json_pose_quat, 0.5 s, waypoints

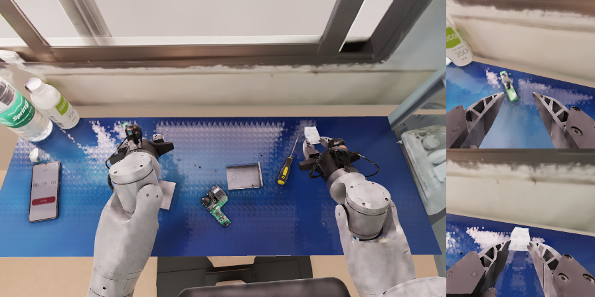R 393 -240 60, 84 9 -53, 11 -99 1, 36. L 424 215 73, 70 15 -70, 20 -98 -1, 51. Camera 99 26 794, 37 -2 -93, -6 -100 0
{"right": {"position": [0.393, -0.240, 0.060], "rotation": [0.023, -0.874, -0.050, -0.483], "gripper": 0.036}, "left": {"position": [0.424, 0.215, 0.073], "rotation": [0.043, -0.918, -0.092, -0.383], "gripper": 0.051}}

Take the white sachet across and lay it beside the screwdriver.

{"right": {"position": [0.395, -0.254, 0.012], "rotation": [0.002, -0.874, -0.003, -0.486], "gripper": 0.025}, "left": {"position": [0.444, 0.241, 0.055], "rotation": [0.124, -0.876, -0.293, -0.363], "gripper": 0.050}}
